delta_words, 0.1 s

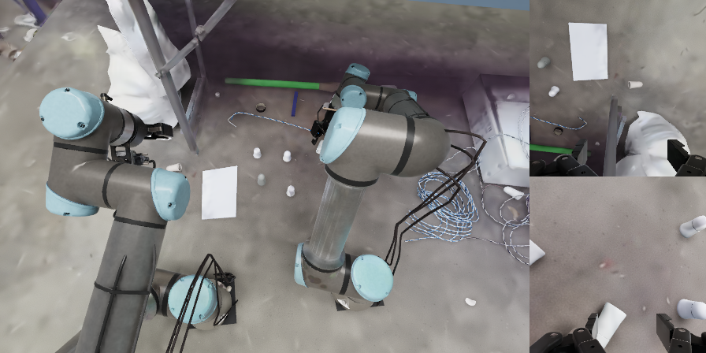R 206 948 658, -30 91 -30, -91 -36 -19, 66. L -312 579 429, -6 87 50, -100 -1 -10, 88. Camera 1007, -2 88 47, 100 2 0

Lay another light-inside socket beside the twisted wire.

R left 5 up 12 near 10 tipaway 11 ccw 10 tipleft 7 close 1
